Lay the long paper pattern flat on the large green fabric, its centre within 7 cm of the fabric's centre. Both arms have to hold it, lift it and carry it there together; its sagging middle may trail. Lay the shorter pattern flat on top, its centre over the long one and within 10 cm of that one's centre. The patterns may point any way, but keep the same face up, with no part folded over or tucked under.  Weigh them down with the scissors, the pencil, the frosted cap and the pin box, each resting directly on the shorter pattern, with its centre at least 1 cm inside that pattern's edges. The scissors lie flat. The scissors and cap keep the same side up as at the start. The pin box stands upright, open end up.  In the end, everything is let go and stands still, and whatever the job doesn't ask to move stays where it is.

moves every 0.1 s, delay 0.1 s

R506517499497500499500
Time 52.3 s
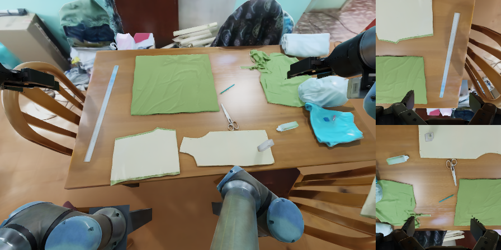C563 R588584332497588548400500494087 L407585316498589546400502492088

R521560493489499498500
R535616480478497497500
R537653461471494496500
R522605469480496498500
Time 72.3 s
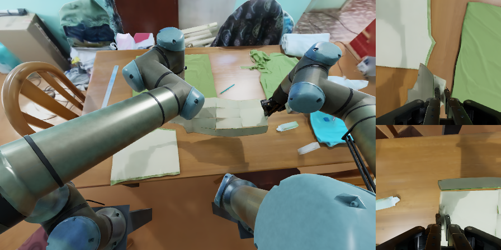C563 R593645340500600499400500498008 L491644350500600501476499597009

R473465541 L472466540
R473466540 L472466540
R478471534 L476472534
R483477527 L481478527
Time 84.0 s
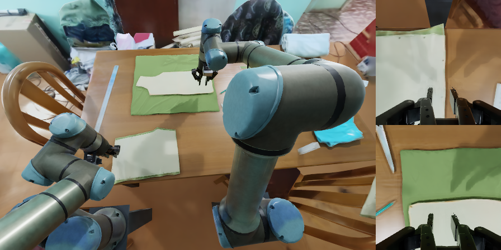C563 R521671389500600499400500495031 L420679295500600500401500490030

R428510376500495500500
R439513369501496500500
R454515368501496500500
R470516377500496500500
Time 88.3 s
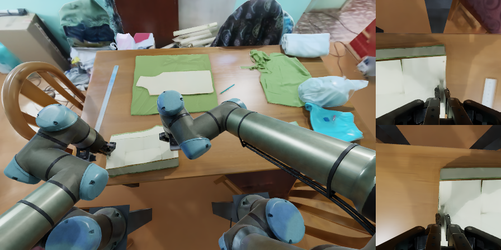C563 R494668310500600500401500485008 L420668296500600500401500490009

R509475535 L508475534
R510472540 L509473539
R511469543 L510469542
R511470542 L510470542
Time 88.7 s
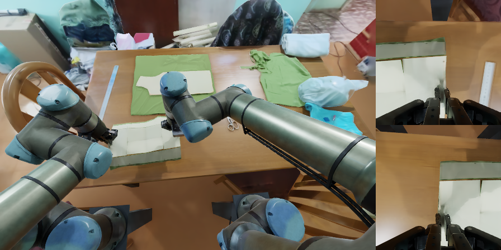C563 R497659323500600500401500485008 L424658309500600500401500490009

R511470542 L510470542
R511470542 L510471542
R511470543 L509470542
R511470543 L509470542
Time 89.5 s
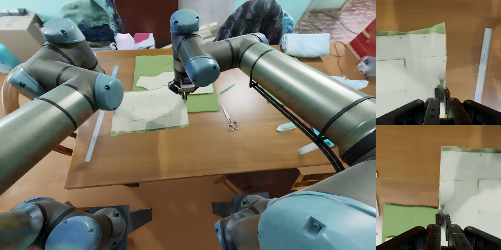C563 R503636354500600500401500485008 L430636340500600500401500490009

R506490520 L504490520
R506496518 L504496518
R505501516 L504501515
R505500516 L503501515
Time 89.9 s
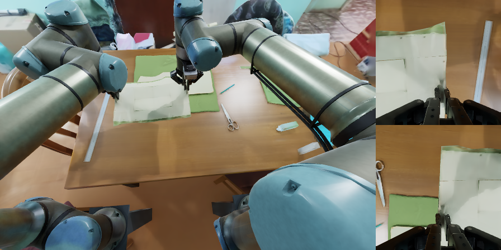C563 R505634361500600500401500485008 L432634347500600500401500490009

R504503515 L503502515
R505505515 L503505514
R504507515 L503506515
R505506515 L503507514
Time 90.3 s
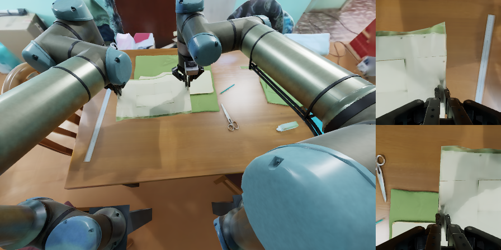C563 R506635366500600500401500485008 L433635352500600500401500490009

R504507514 L503507514
R504508514 L503509513
R504509514 L503509513
R504509513 L503509512
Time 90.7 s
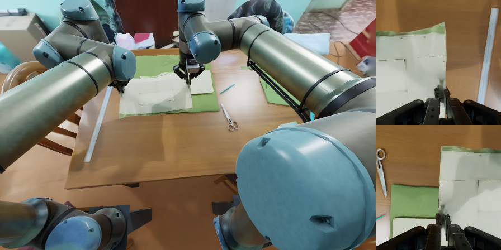C563 R507638371500600500401500485008 L434637357500600500401500490009

R504509513 L503509513
R504509513 L503509513
R505509514 L503510513
R504509514 L503509512
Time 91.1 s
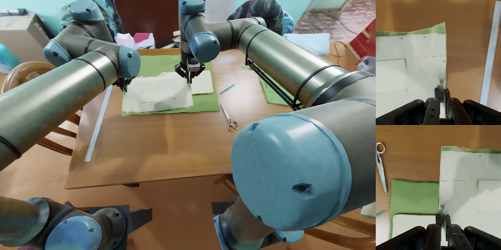C563 R508641376500600500401500485008 L435641362500600500401500490009

R504509514 L502509513
R504509514 L502509513
R505509514 L503510513
R504509513 L503509513
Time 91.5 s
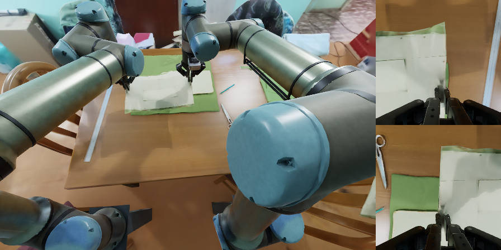C563 R509644381500600500401500485008 L436644367500600500401500490009

R504509513 L503509513
R504509513 L503509513
R505510514 L503510513
R504509513 L503509513
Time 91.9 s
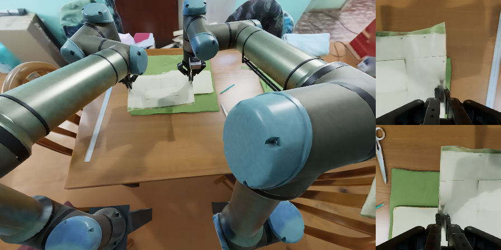C563 R510648385500600500401500485008 L437647372500600500401500490009

R504509513 L502509513
R504509513 L503509513
R505510514 L503510513
R504509514 L503509512
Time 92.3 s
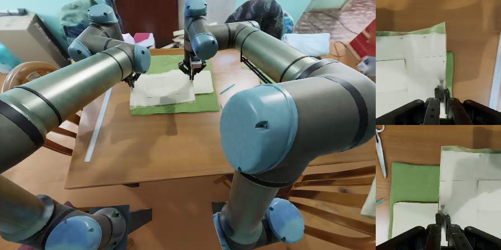C563 R511651390500600500401500485008 L438650376500600500401500490009

R504509514 L503509512
R504509514 L502509513
R505510514 L503510514
R505509513 L502510513
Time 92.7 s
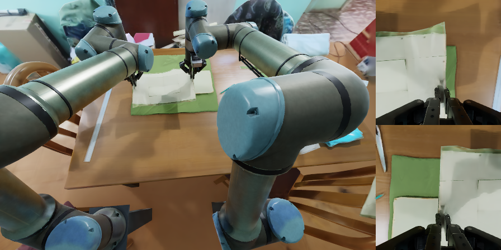C563 R512654395500600500401500485008 L439654381500600500401500490009

R504509513 L503510512
R504509513 L503509512
R504510514 L503509513
R505509513 L503509513
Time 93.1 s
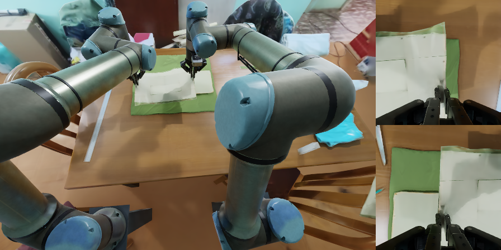C563 R513657400500600500401500485008 L440657386500600500401500490009

R505509513 L503510513
R505509513 L503510513
R504510514 L503510513
R504509514 L502509513
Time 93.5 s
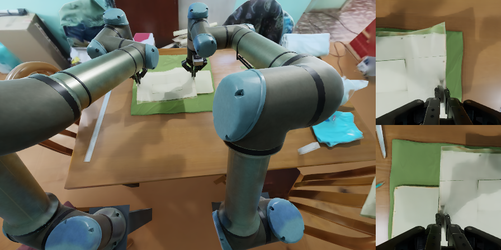C563 R515661404500600500401500485008 L441660391500600500401500490009

R504509514 L503509513
R505509513 L503509513
R505510513 L503510513
R505510513 L503510512
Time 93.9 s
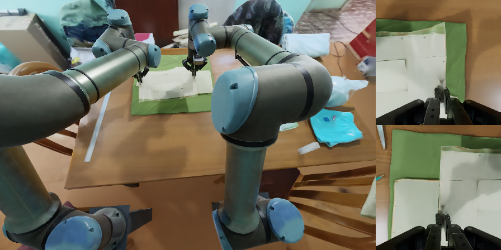C563 R516664409500600500401500485008 L443663395500600500401500490009

R504511512 L502511511
R504512511 L502512510
R504513511 L502513510
R504512511 L502513510
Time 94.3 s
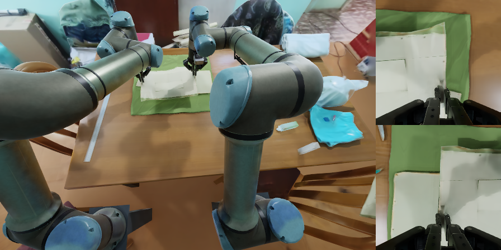C563 R517668413500600500401500485008 L443667399500600500401500490009

R503514508 L502514508
R503515506 L501516506
R503517504 L501517504
R503516504 L501516504
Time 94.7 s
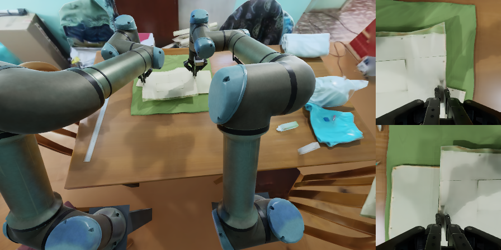C563 R517673416500600500401500485008 L444673402500600500401500490009

R502517503 L500516502
R502517502 L500516501
R502517501 L500517500
R502518500 L500518500
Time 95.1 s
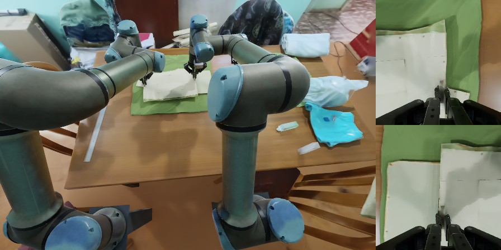C563 R517678417500600500401500485008 L444678403500600500401500490009

R502513500 L500513500
R502509500 L499509499
R502505500 L500505499
R501504499499500500523 L500505499500500500522
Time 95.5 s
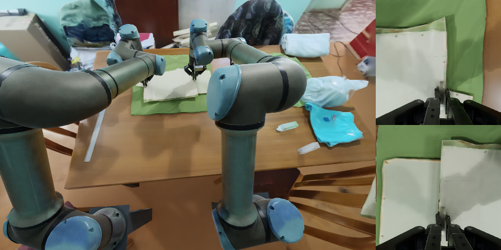C563 R517682417500600500401500485008 L444681403500600500401500490009

R501503499499500500523 L500503499500500500522
R501502499499500500523 L500502499500500500522
R501501500500500500512 L500501499500500500512
R504484496 L497484496
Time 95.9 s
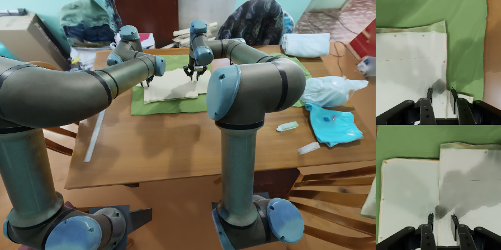C563 R518682417500600500401500485030 L444682403500600500401500490030

R506468492 L494468492
R514456482500500500508 L482456482
R520457475500500500508 L473458474
R525460469500500500508 L466459468
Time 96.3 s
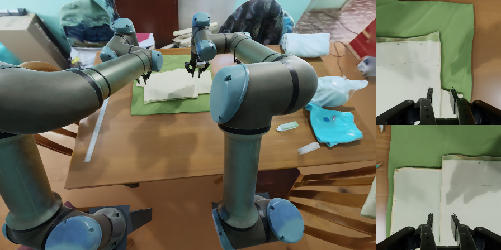C563 R521670412500600500401500485038 L439670398500600500401500490031

R524460469 L468459468
R524460468 L468460469
R524460468 L469460469
R525460467 L467460468
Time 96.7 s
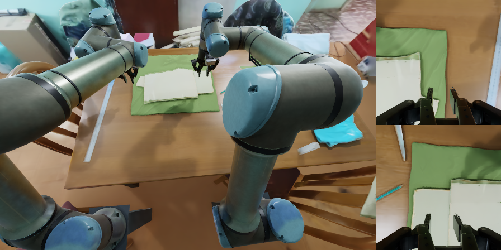C563 R530656400500600500401500485039 L427655386500600500401500490031

R526461467 L467460467
R523465471 L470465471
R519470476 L475470476
R510482487 L486483487
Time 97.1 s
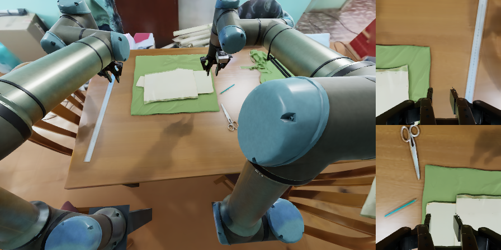C563 R538643390500600500401500485039 L416643376500600500401500490031

R505492494 L494492494
hold
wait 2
R505505497
R514518490500498500500
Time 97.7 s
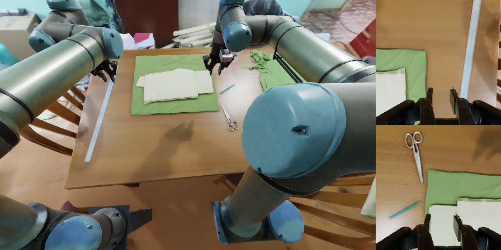C563 R539642389500600500401500485039 L415641374500600500401500490031

R527535479500495500500
R538549468500493500500
R544558456500491500500
R543561447500491500500
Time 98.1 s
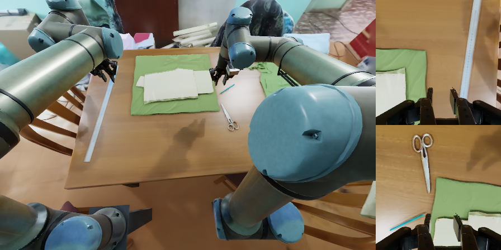C563 R552658379500600500403500477039 L415641374500600500401500490031

R539559440500490500500
R532551442500492500500
R523539450500493500500
R514524467500496500500
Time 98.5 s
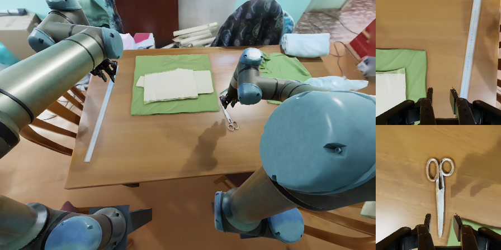C563 R564677358500600500406500467039 L415641374500600500401500490031

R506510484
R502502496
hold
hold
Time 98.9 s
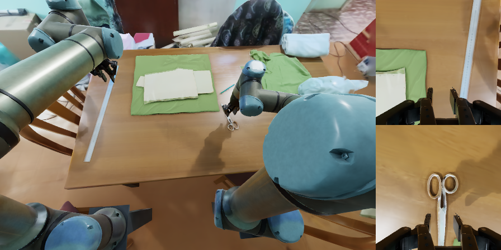C563 R566680354500600500406500465039 L415641374500600500401500490031

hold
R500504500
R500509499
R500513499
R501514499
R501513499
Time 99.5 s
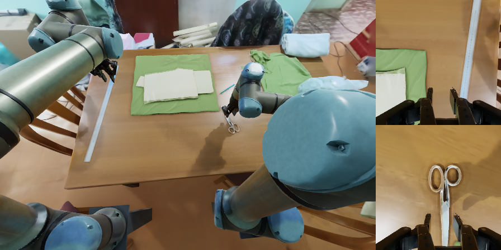C563 R566683354500600500406500465039 L415641374500600500401500490031

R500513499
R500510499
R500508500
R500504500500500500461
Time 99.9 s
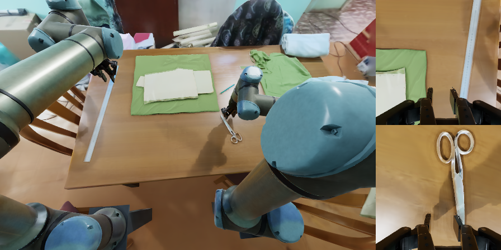C563 R566686354500600500406500465039 L415641374500600500401500490031

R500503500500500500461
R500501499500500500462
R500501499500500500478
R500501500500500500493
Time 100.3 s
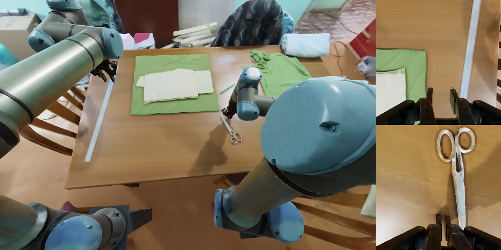C563 R566687354500600500406500465000 L415641374500600500401500490031

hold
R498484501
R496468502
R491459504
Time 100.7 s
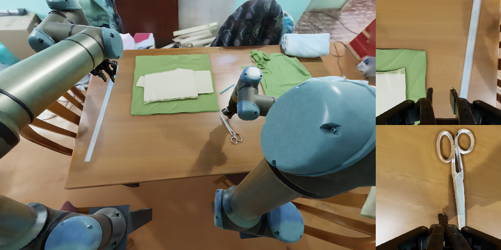C563 R566684354500600500406500465000 L415641374500600500401500490031

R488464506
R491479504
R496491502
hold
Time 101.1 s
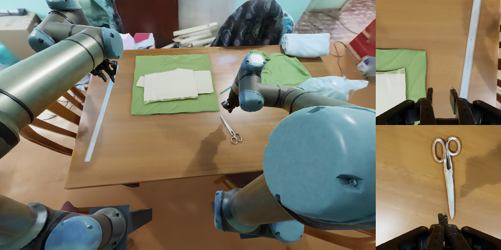C563 R563673355500600500406500465000 L415641374500600500401500490031

hold
hold
R500502494500499500538
R501503489500498500538
R503504485500497500537
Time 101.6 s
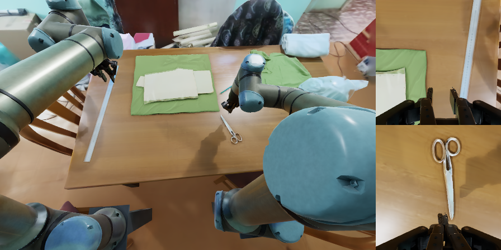C563 R562674353500600500407500464013 L415641374500600500401500490031

R504504485500497500525
R503504487500498500513
R503504487500498500500
R503504488
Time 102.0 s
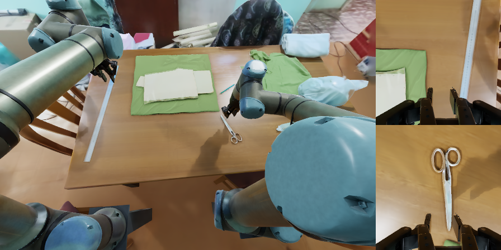C563 R563675349500600500408500461038 L415641374500600500401500490031

R503504487500498500500
R502503488500498500500
R502503489
R503502491500498500500
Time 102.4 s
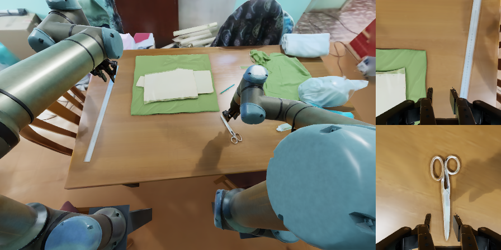C563 R564677344500600500409500459038 L415641374500600500401500490031

R503502492
R502502493
R501502493500499500500
R501501496
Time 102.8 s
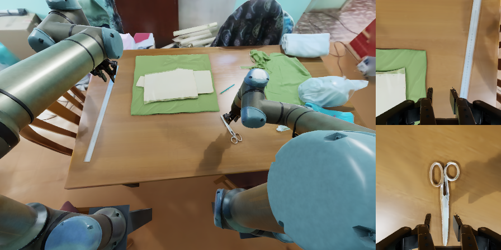C563 R565678341500600499410500457038 L415641374500600500401500490031

R502501496
R502501496500499500500
R502502495
R501501496
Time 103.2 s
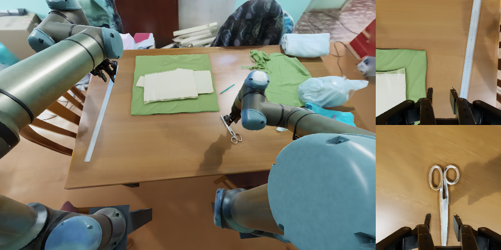C563 R565678339500600499410500456038 L415641374500600500401500490031

R501501496
R501501496
R501501497501499500500
R501501497
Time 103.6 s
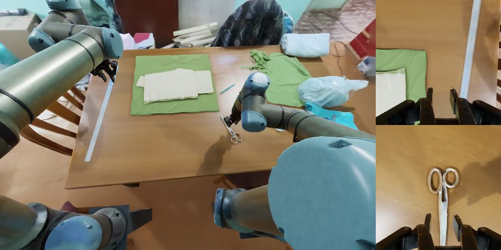C563 R565679338500600500410500456038 L415641374500600500401500490031

R501500498
R502500497
R501500498
R501501497
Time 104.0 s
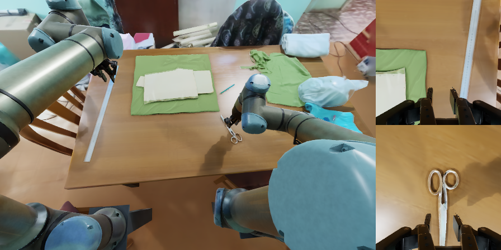C563 R566679337500600500411500455038 L415641374500600500401500490031

R501501498500499500500
R501501497
R501500498
R501501498
